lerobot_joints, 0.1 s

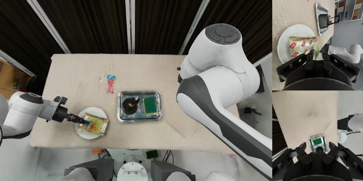R joints -125 35 137 -141 -25 112 80, 404 -200 305, 0 -1 -100, -99 11 0, 85. L joints 17 14 11 -148 -44 106 33, 290 242 88, -20 -84 -50, -13 -49 86, 30. Camera 172 -27 876, 37 1 -93, 4 -100 0
{"right_j1.pos": -124.6, "right_j2.pos": 34.9, "right_j3.pos": 137.4, "right_j4.pos": -141.2, "right_j5.pos": -25.0, "right_j6.pos": 111.6, "right_j7.pos": 79.7, "right_grip.pos": 100, "left_j1.pos": 16.9, "left_j2.pos": 13.8, "left_j3.pos": 10.9, "left_j4.pos": -148.0, "left_j5.pos": -44.3, "left_j6.pos": 105.8, "left_j7.pos": 32.9, "left_grip.pos": 36}

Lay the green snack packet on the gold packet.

{"right_j1.pos": -124.6, "right_j2.pos": 34.9, "right_j3.pos": 137.4, "right_j4.pos": -141.2, "right_j5.pos": -25.0, "right_j6.pos": 111.6, "right_j7.pos": 79.7, "right_grip.pos": 100, "left_j1.pos": 19.2, "left_j2.pos": 19.3, "left_j3.pos": 11.9, "left_j4.pos": -143.1, "left_j5.pos": -42.3, "left_j6.pos": 104.5, "left_j7.pos": 34.8, "left_grip.pos": 35}
